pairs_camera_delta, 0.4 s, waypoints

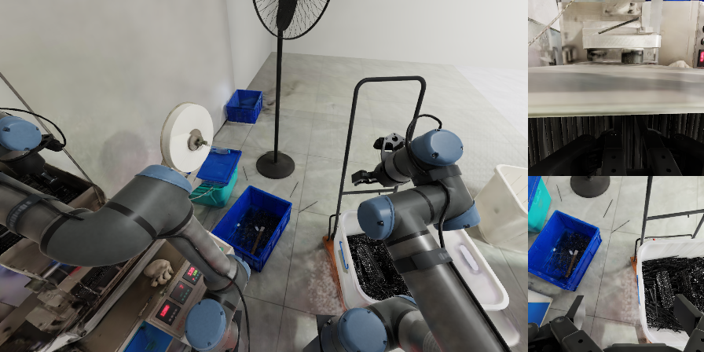R 348 26 716, 2 27 96, 100 4 -4, 87. L -698 53 732, 1 69 72, 92 27 -27, 15. Camera 1648, -1 -70 -72

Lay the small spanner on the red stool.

R: grip=+1 | L: position x=+0 y=-12 z=-13 grip=+13
